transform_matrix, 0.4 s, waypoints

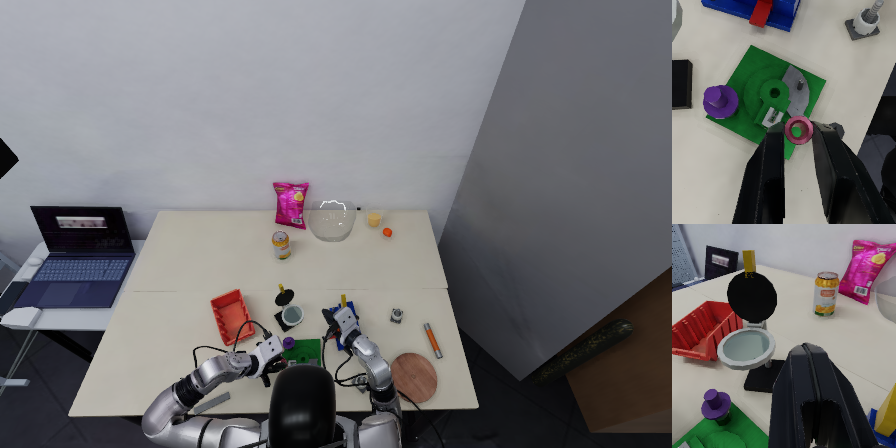R 329 -29 194, 73 66 -15, 67 -74 -3, 0. L 209 89 137, 28 -63 -72, -88 -47 7, 16. Camera -107 -39 1089, 65 -2 -76, -2 -100 2
right matrix: 0.129 0.667 0.733 0.329 0.079 -0.744 0.663 -0.029 0.988 -0.028 -0.149 0.194; gripper: 0.000
left matrix: 0.384 -0.879 0.284 0.209 -0.618 -0.473 -0.628 0.089 0.686 0.066 -0.724 0.137; gripper: 0.016

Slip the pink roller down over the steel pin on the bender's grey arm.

right matrix: 0.125 0.660 0.741 0.329 0.078 -0.751 0.655 -0.029 0.989 -0.024 -0.145 0.194
left matrix: 0.345 -0.910 0.230 0.217 -0.670 -0.410 -0.619 0.045 0.657 0.059 -0.751 0.113; gripper: 0.000
